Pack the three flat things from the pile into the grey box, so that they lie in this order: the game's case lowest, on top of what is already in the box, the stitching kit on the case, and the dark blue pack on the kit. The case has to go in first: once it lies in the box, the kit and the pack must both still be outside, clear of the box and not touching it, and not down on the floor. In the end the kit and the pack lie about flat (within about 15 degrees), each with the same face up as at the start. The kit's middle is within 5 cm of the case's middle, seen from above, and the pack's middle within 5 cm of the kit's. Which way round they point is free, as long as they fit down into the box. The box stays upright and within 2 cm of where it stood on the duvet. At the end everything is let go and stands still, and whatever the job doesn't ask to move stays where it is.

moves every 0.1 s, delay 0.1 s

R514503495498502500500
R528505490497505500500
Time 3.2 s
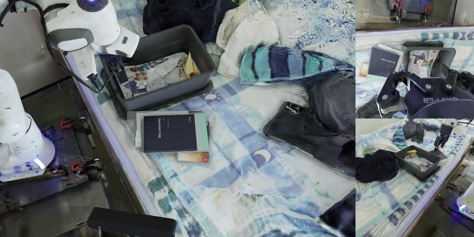C560 R453734425500599517458485589088e338660378

R539507485495507500500
R549507481494509500500
R554507480493509501500
R555506480493509501500
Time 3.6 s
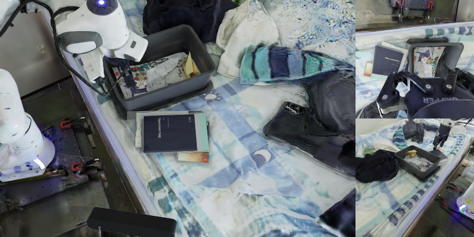C560 R462737421501599514463488592088e345657382

R556506480492509501500
R556506480492509501500
R555506481492509500500
R555506480493510500495
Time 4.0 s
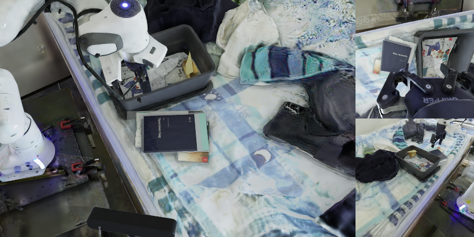C560 R474739417501600509469492595088e356654387

R556507480492510500495
R554506480493510500500
R555508480492510500500
R555510480492510500500
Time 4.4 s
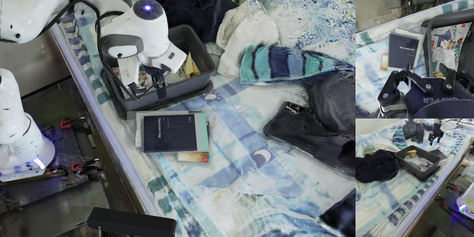C560 R487742412501600503478497597083e368653392

R554511480492510500500
R554514480493508500500
R554517480494507500500
R552518481494506500500
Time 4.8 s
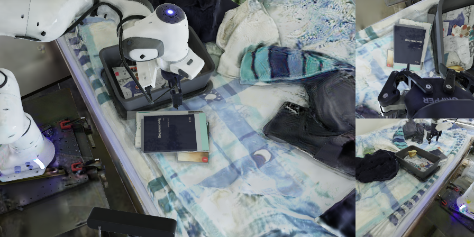C560 R500746408501600498485502599083e381654396

R550521482495505500500
R549524483497503500500
R547525484498502499500
R546528485
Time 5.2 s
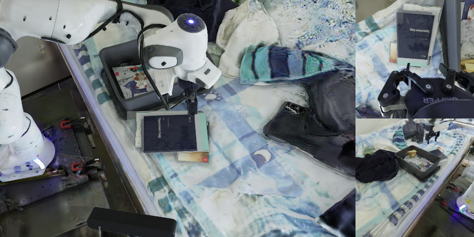C560 R513754402500600494490506599083e395658400

R544530486
R541529488
R533521491
R529518493
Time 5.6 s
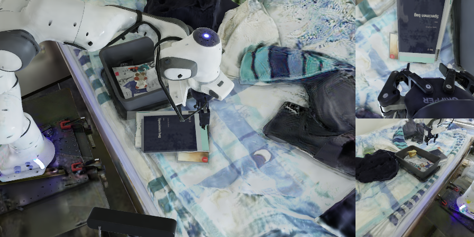C560 R521763399500600493491507599083e404662401

R526514494
R524512494
R522510494
R520509495
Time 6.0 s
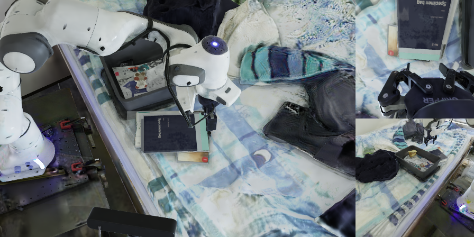C560 R526768398500600493491507599083e410665402

R518507496
R516506497
R516505497
R515505497
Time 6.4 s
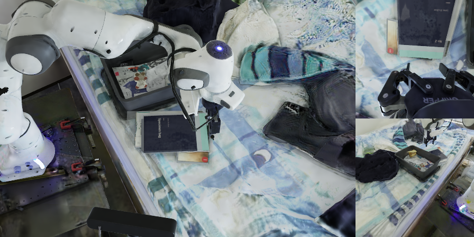C560 R529771397500600493491507599083e414667403

R515504496
R513503497
R511501498
R509499499
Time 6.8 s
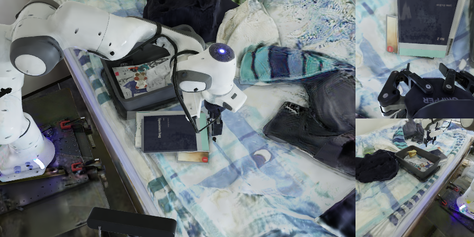C560 R531773396500600493491507599083e415669403

R508498499
R508498499
R507498499
R505500499
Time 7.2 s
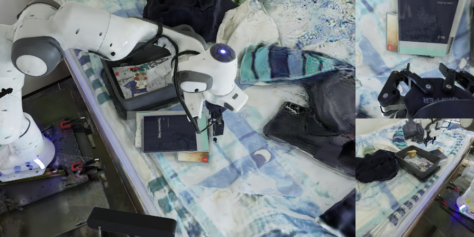C560 R532772396500600493490507599083e416669403

R503501500
hold
hold
hold
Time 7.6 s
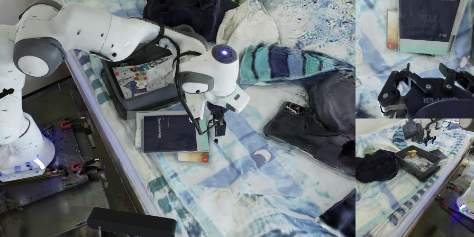C560 R533772396501600494490506599083e417670403

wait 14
R500514499
R502529499
R502533498
R499538498
R496537498
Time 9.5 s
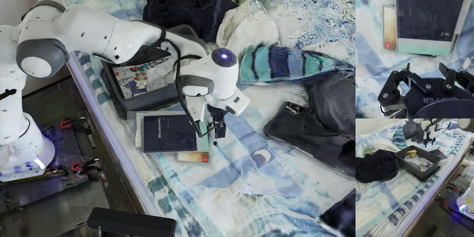C560 R534779396501600494490506599083e419671403

R487527499
R479517499
R474509499
R472503499
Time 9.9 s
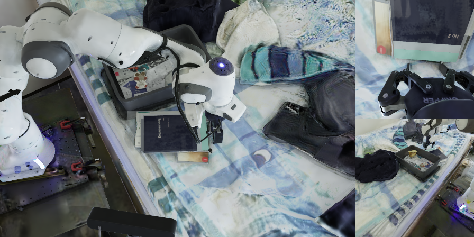C560 R532785395501600494490506599083e420672403

R469503499
R474502500
R476502500
R478501501
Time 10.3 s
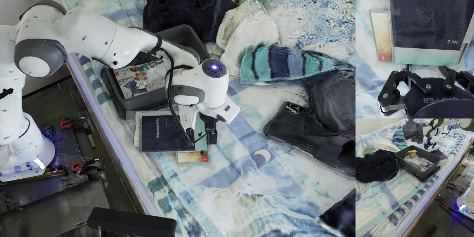C560 R527786395501600495491505599083e417670403

R479501500
R479501500
R479501500
R480502499
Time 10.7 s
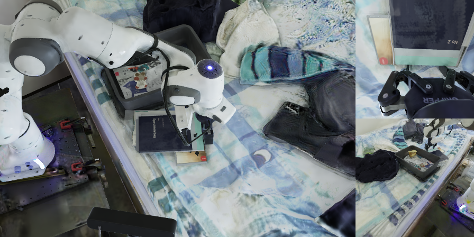C560 R524786395501600495491505599083e415668402

R482502499
R485501499
R487501499
R488501499
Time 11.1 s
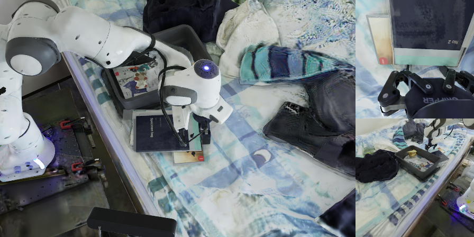C560 R522786395501600496491505599083e413667402

R489501498
R489501498
R491501498
R493501498
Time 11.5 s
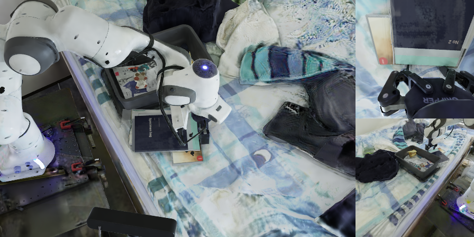C560 R521786395501600494489506599083e412667402

R496501498
R499500498
hold
hold
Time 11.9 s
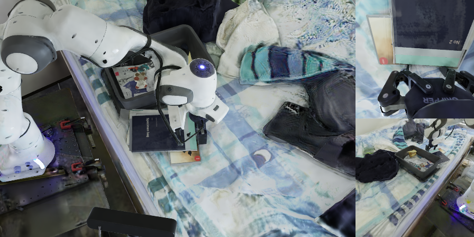C560 R519786395501600494489506599083e411666402

hold
hold
hold
R502500500
R502500501
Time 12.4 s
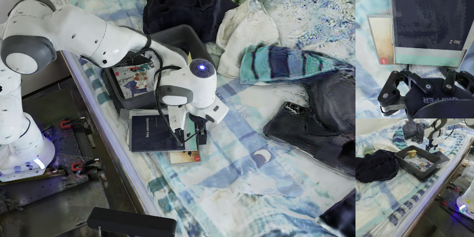C560 R519786394501600494490506599083e411666402

R502500501
R502500501
R502500501
R502500501
R502500501
R502500501
R502500501
hold
R503482500
R505463500
R497451499503503500496
R485445498507506501500
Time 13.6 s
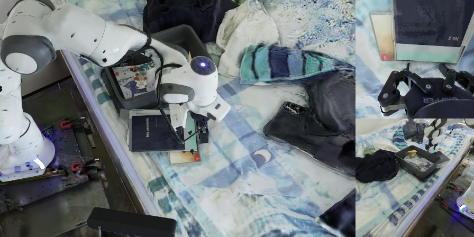C560 R522781395502600494490507599083e409665402

R470451495513510501492
R460458495519512501500
R452466495522514500493
R446471495524513500500
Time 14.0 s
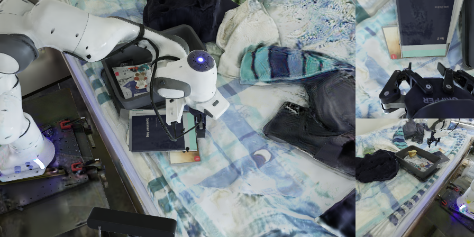C560 R517767393503600505503494600075e401660398

R443473496524513499492
R442474498525512498500
R442476498525512497493
R442477498525512497500
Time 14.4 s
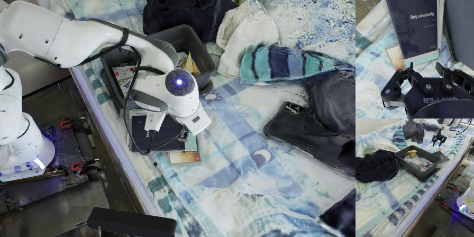C560 R505761390507596526519474595067e388656393

R442481497524512496493
R442483497524512494500
R442487497524512491495
R442490496523512489500
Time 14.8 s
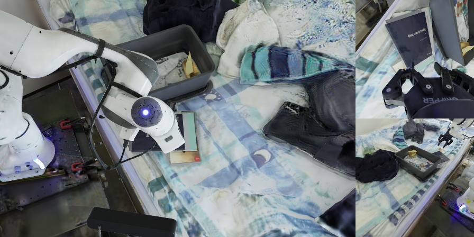C560 R493757386514590541530456585059e376653390

R443494494522512487500
R445497493521513485500
R447500492520514484500
R448502491520514484500
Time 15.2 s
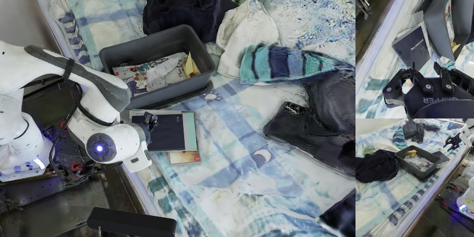C560 R479757382527578556537438569057e360653386

R461500496514510487500
R464500495514511486493
R465501495515512486493
R467509493515512486494
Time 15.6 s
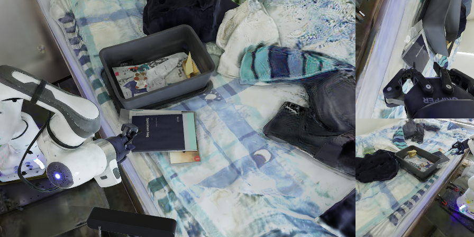C560 R466759378543564564538423552050e346656384

R468516493515512486500
R477523498510508489500
R487525503506505491500
R495525504502502494500
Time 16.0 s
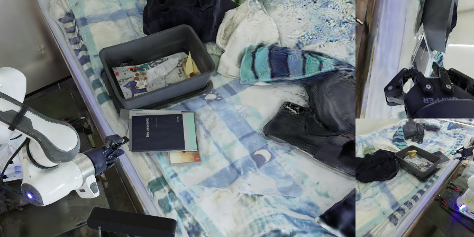C560 R458765375553553566536415539049e341658382

R500519503500501496500e519494495
R503519502e525493495
R504519500
R504518500
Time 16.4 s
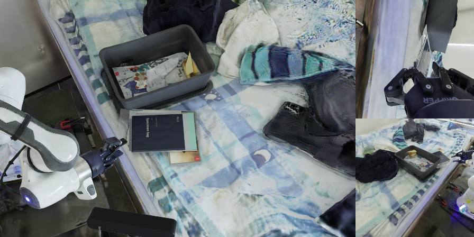C560 R456770376555551566535414537049e344657381

R504517499
R504514498
R505512497499501497500
R506511496499501497500
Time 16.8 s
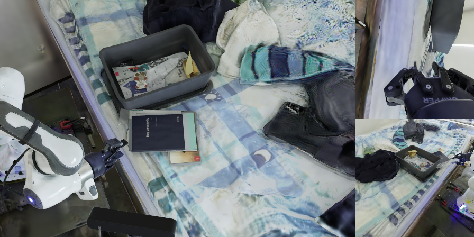C560 R456775378555551567535414537049e350656379

R506511496499501497500
R506508495498501497500
R506505495498501497500
R506501495499501497500
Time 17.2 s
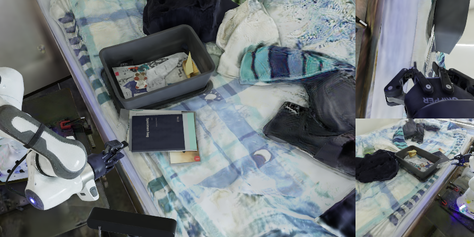C560 R456778378555551566535414537049e353655379

R506499495499501497500
R505499496499501497500
R505499496499501497500
R504499497
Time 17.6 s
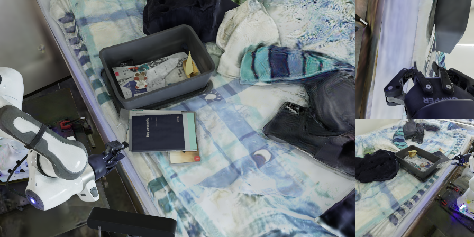C560 R457778377556551566534414537049e354655379

R503500498
hold
hold
hold
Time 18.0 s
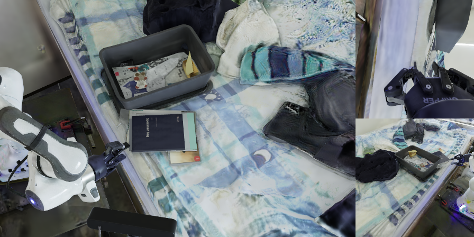C560 R458778377557550565533413538049e355655378

hold
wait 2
R505500507
R510500514
R514501520500501500500
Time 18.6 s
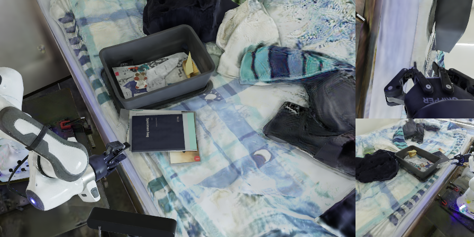C560 R459778377557549566533413537049e356655378

R516502524499502501500
R515503526
R513504527
R507503520499501501484
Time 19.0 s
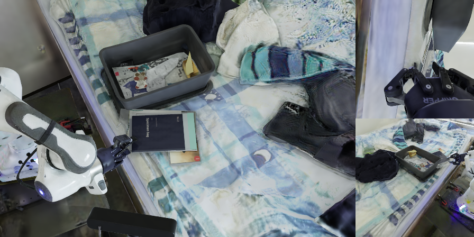C560 R464777383558549565533413536049e357655378

R501503511499501501484
R496502504499501500469
R495501502500501500479
R495499503500501500468
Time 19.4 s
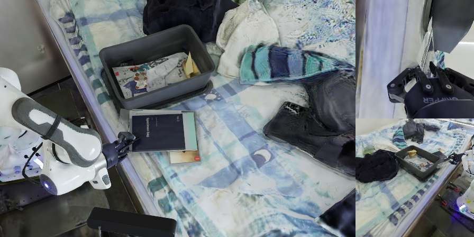C560 R466778386558551564535414537030e359655378

R496497503501500499474
R496495504501500499479
R496494505501500499480
R504487499501495499481
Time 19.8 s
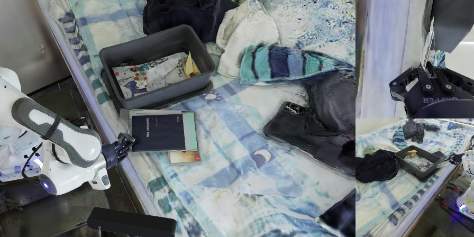C560 R466779385558551563535414537020e359655378

R512480493501491499490
R520470489501487500490
R524468485501485502483
R524462488501485504485
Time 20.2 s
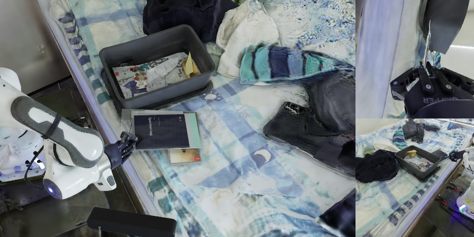C560 R471770384554548569526412540013e360655378

R523458493500486505488
R520450505500491506490
R517443516500496506492
R513436527500499505493
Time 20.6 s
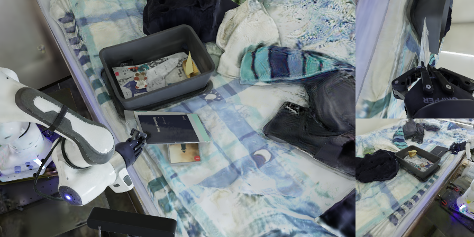C560 R479757383545549574524413543007e361654379

R510428533501502503494
R502444522500503501494
R496462513501503501494
R490477510503502501494
